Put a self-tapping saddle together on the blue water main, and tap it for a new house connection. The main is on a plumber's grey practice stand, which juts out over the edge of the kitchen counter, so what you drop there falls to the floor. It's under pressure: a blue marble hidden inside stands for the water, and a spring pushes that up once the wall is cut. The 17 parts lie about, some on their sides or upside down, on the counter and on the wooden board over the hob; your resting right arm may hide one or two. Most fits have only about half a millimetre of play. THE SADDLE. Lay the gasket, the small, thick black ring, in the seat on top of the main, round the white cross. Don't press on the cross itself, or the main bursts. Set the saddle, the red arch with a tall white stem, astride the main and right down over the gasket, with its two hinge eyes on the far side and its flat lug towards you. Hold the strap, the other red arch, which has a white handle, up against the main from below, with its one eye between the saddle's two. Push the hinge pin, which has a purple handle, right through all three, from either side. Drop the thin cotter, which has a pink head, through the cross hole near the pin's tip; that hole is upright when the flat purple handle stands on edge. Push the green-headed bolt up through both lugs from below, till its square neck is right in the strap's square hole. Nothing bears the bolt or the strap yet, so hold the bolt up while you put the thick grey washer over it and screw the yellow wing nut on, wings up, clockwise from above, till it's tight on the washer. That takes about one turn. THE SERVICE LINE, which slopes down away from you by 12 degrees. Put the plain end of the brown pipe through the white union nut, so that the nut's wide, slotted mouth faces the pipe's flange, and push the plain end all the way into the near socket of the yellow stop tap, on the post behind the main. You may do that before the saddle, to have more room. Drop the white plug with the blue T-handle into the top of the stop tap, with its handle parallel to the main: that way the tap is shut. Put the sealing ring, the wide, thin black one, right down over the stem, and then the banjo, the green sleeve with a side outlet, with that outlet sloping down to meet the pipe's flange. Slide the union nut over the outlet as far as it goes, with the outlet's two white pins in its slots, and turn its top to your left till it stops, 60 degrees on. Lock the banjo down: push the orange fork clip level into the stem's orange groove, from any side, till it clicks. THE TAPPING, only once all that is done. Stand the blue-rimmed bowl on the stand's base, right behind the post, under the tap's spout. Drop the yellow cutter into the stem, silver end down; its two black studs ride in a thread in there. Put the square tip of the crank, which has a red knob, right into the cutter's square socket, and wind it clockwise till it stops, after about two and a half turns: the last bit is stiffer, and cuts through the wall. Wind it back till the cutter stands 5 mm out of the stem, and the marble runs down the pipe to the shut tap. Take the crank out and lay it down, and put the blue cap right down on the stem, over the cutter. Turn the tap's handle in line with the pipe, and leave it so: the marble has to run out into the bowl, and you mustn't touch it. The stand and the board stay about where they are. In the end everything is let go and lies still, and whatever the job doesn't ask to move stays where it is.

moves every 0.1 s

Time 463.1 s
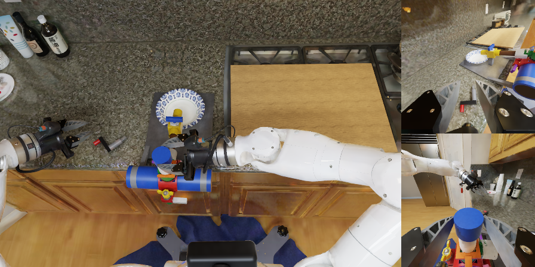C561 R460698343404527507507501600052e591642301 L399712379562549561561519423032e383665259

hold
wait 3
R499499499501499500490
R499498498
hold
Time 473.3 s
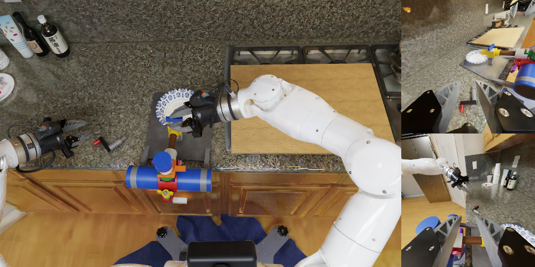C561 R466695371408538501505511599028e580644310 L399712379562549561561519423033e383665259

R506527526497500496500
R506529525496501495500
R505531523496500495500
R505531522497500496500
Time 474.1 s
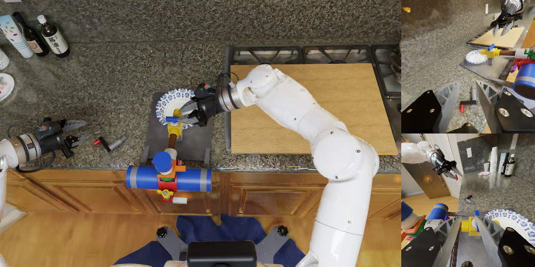C561 R470713386411547498507518598028e569655320 L399712379562549561561519423033e383665259

R502518509
R502515507499500498500
R501513505
R501511504499499499500
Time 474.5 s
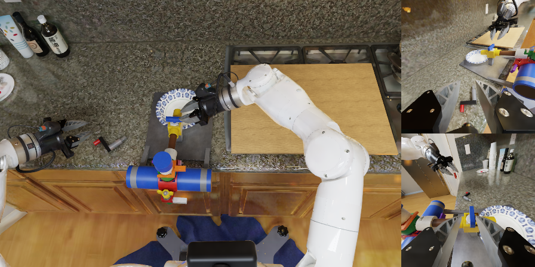C561 R470717389412548497507519598028e566659322 L399712379562549561561519423033e383665259

R501510503499499498500
R501510504
R500509504499500499500
R501510503
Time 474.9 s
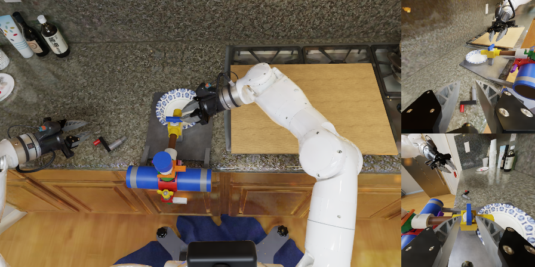C561 R471720391413549496507520598028e564661323 L399712379562549561561519423033e383665259

R500507501
R500504500
R499503499
R500503499
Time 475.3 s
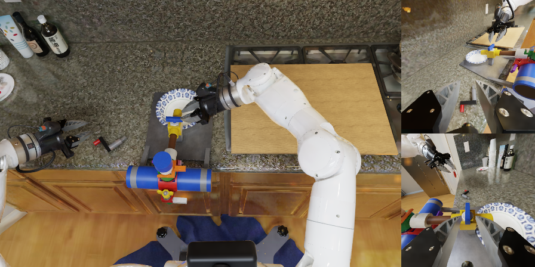C561 R471721391413549496507520598028e564662323 L399712379562549561561519423033e383665259

R500503499
R499503499
R499503499
R500503498
R500503499
R500503499
R500503500
R500503499
R500503499
R493506499499499495500
R488509499498498491500
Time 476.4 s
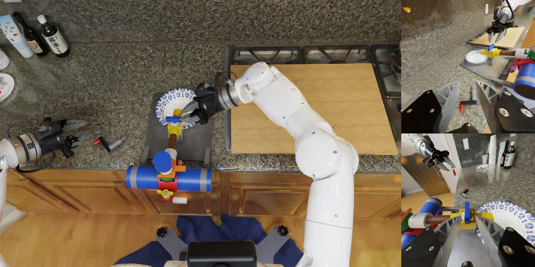C561 R470722391415553495508522597028e562662324 L399712379562549561561519423033e383665259

R487507497499498493500
R490508498500498495500
R492508499499499495500
R491507499499499495500
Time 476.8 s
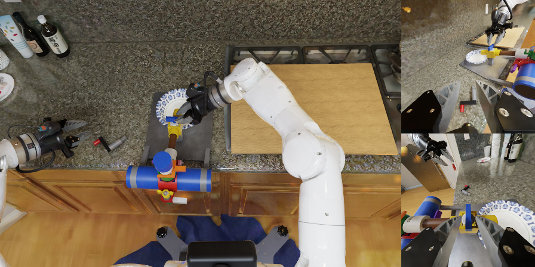C561 R466723391419558493508522597028e555663324 L399712379562549561561519423033e383665259

R493507499500499496500
R495507499
R495508498
R494508499
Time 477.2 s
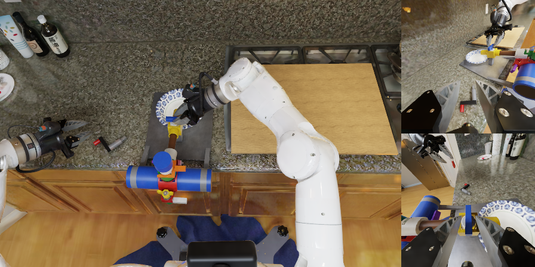C561 R463725391421560493508522597028e552664324 L399712379562549561561519423033e383665259

R495507498499499499500
R497504499
R499503500
R500503499
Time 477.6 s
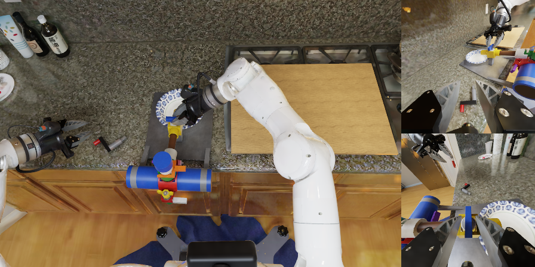C561 R462725391421560492507522597028e551665325 L399712379562549561561519423033e383665259

R500504499
R500504499
R501503499
R500503499
R500503499
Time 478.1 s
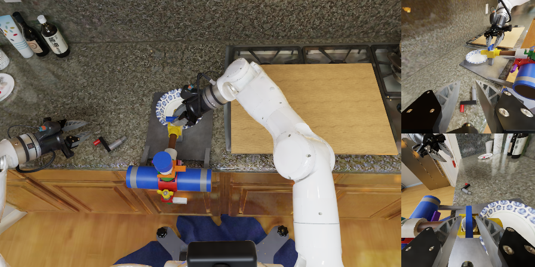C561 R462726390421560492507523597028e551665325 L399712379562549561561519423033e383665259

R501503500
R500503499
R501503500
R501503500
R500502500
R500502500
R500503500
R500503499
R500503498
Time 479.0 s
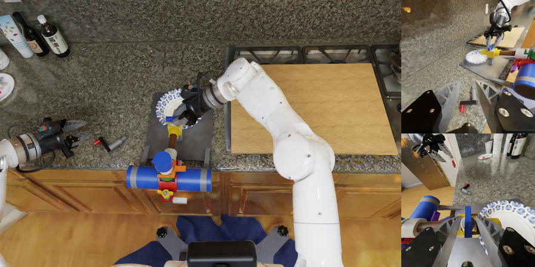C561 R462726391421560492507522597028e551665325 L399712379562549561561519423033e383665259

R500503498500500499494
R500503499500500499494
R501502500500500499488
R501502500500500499488
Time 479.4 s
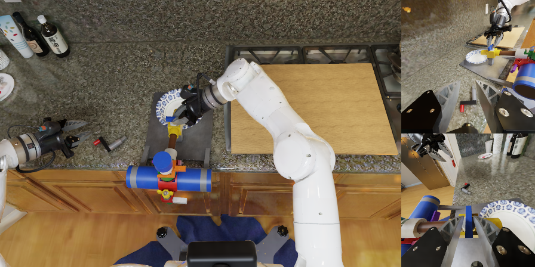C561 R462726390421561492507522597016e551665325 L399712379562549561561519423033e383665259

R500503499500500500489
R500503499500500500492
R500502499500500499493
R500502499500500499495
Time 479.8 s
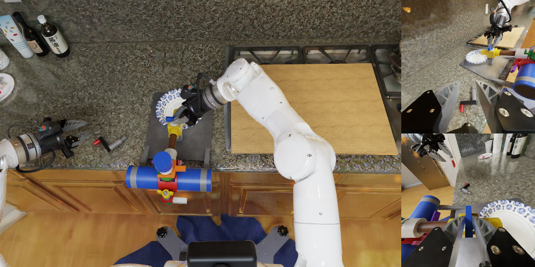C561 R462726390421561492508522597011e551664325 L399712379562549561561519423033e383665259

R500502500500500500495
R500503500500499500504
R500503500
R500502500
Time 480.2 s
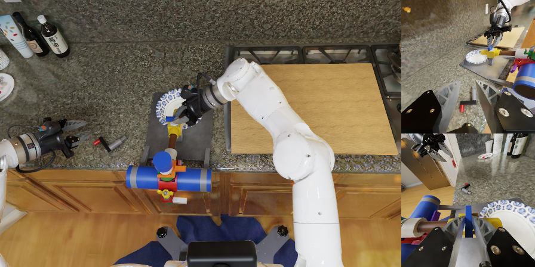C561 R462726390421561492507523597011e550665325 L399712379562549561561519423033e383665259

R500502499
R500502499
R500502499
R500502500
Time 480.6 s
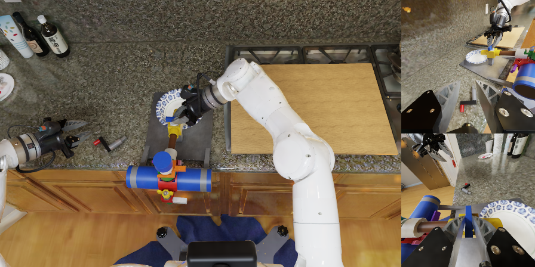C561 R462726390421561492507523597011e550665325 L399712379562549561561519423033e383665259

R500502500
R500503500
R500503499
R500503499
R500503499
R500502500
R500502500
R501502500500508498500
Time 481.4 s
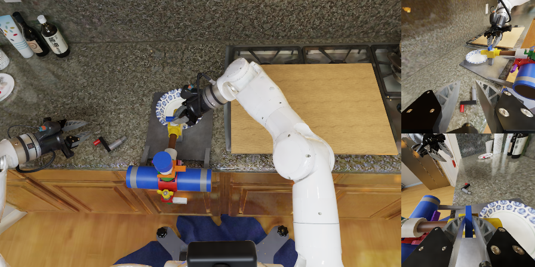C561 R462726390421561493509523597012e552663324 L399712379562549561561519423033e383665259

R500502500500515496500
R501502500500518495500
R501502500500518495500
R501502500500517496500
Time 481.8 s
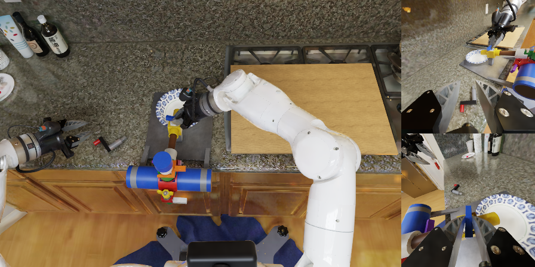C561 R462726391425565512534522591012e560651320 L399712379562549561561519423033e383665259

R501502500500517496500
R502502500500518496500
R502502500500518495500
R502502500500517495500
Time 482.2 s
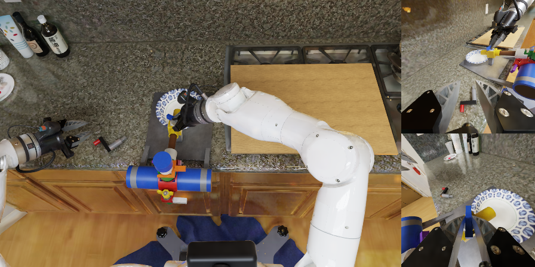C561 R463726391435569530558520579012e562645316 L399712379562549561561519423033e383665259

R502502500500517495500
R502502500500517495500
R501502499500517495500
R501502499500517495500
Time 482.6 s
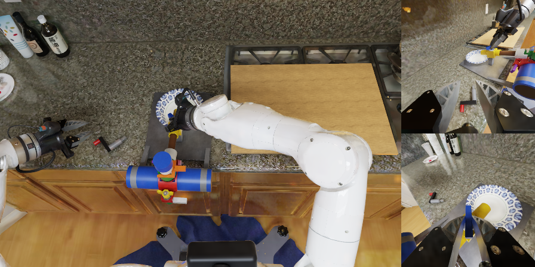C561 R463726392448573545577516561012e558640313 L399712379562549561561519423033e383665259

R501502500500518495500
R501501500500517495500
R501501499500517495500
R501501499500517495500e486510507
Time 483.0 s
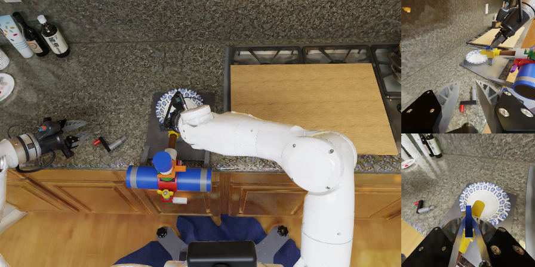C561 R464726392466575556591511539012e550638312 L399712379562549561561519423033e383665259

R501502499500517495500e487515510
R501503499499518496500
R501503499499518496500
R501502499499518495500e476518507
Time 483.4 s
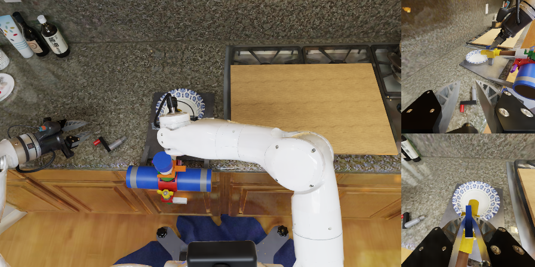C561 R464726392486577562599506515012e542643314 L399712379562549561561519423033e383665259

R501502499499518495500e477524510
R501503499499518496500
R501503499499518496500
R501502499499510497500
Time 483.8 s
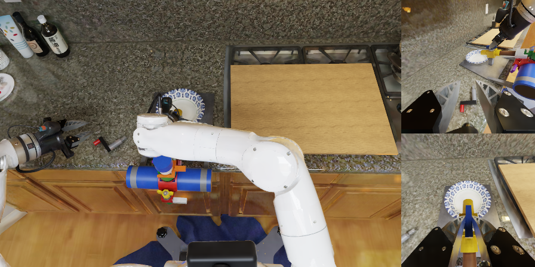C561 R464726392505578563600501491012e532650316 L399712379562549561561519423033e383665259

R500502499500503499500
hold
hold
hold
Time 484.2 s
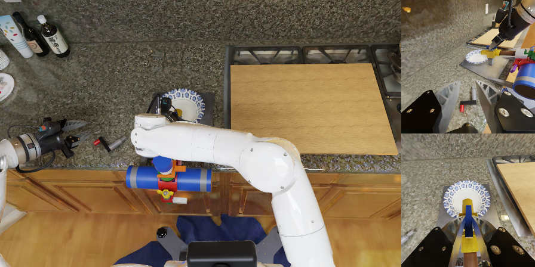C561 R464726392506578563599500489012e531651316 L399712379562549561561519423033e383665259

R500501500500500500532
R500501500500500500532
R500501500500500500522
hold
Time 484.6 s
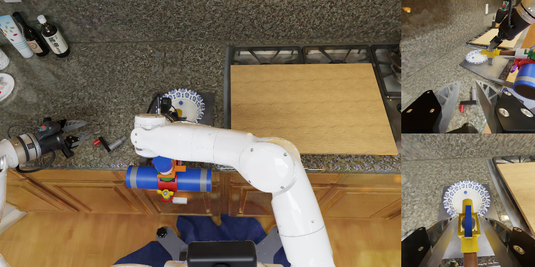C561 R464726392506578563599501489042e531651316 L399712379562549561561519423033e383665259

hold
hold
hold
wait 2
R500497497
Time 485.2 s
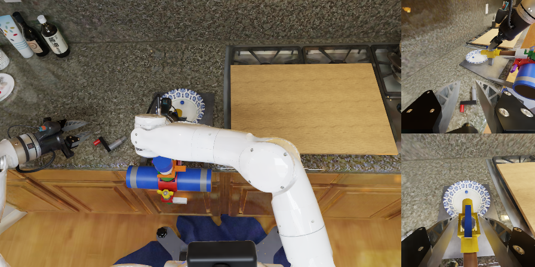C561 R464726391506578563599500489042e531651316 L399712379562549561561519423033e383665259

R500493494
R498482487
R497475482e509499502
R496472479e510500503
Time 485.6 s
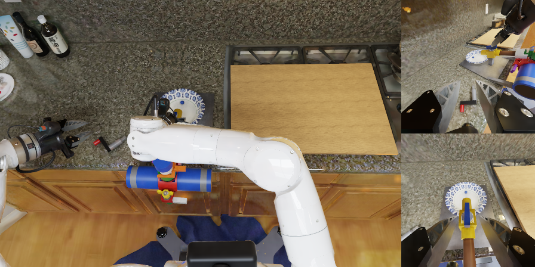C561 R465719386507577563599499489042e533649316 L399712379562549561561519423033e383665259

R495474478
R495473478
R496472479
R498483488e503501501
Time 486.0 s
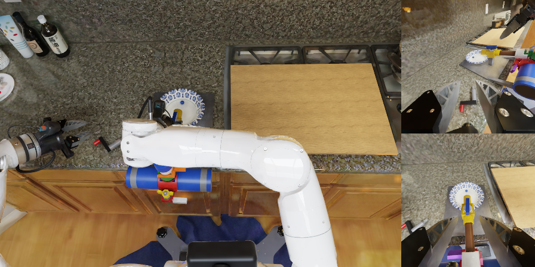C561 R463710378507577563599500489042e534646315 L399712379562549561561519423033e383665259

R498493496e502506504
hold
hold
hold
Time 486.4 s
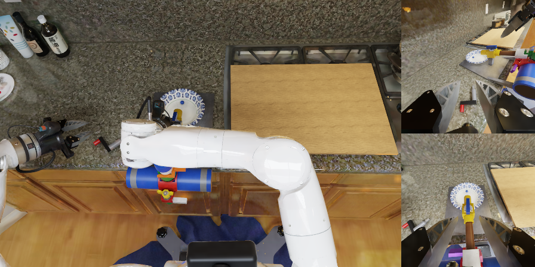C561 R463709378506578563599500489042e535648316 L399712379562549561561519423033e383665259

hold
hold
hold
hold
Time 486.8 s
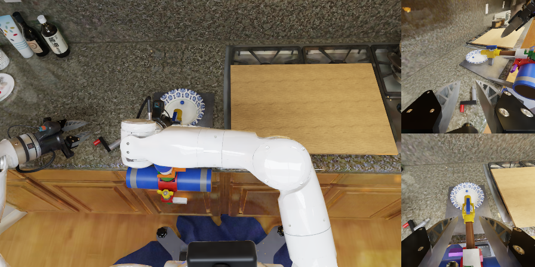C561 R463709377506578563599500489042e535648316 L399712379562549561561519423033e383665259

hold
hold
hold
hold
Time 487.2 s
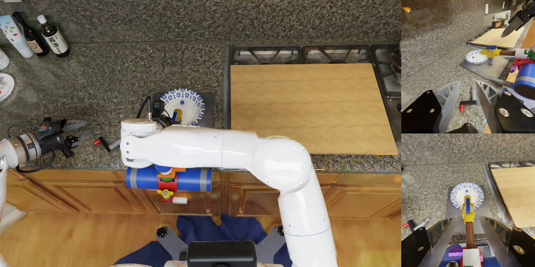C561 R463709377506578563599500489042e535648316 L399712379562549561561519423033e383665259

hold
hold
hold
hold
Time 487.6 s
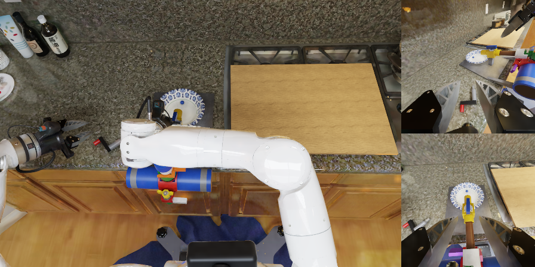C561 R463709377506578563599500489042e535648316 L399712379562549561561519423033e383665259

done
